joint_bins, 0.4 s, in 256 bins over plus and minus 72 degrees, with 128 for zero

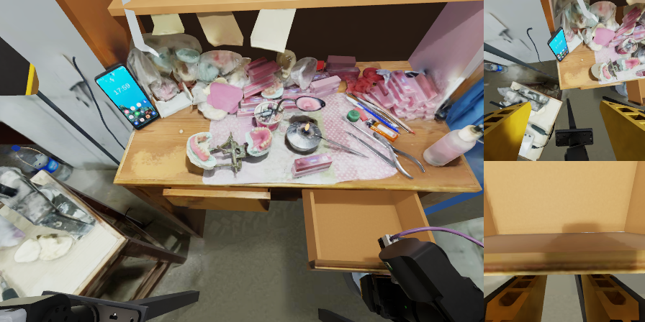R joints 36 71 9 -19 6 33, 124 -240 98, 19 1 -98, 6 -100 1, 42. L joints 12 78 97 -83 7 12, 279 347 454, 46 -2 -89, -4 -100 0, 93. Camera 108 12 612, 48 11 -87, 12 -99 -6

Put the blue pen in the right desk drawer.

128 127 128 128 128 128 114 128 128 128 128 128 128 255
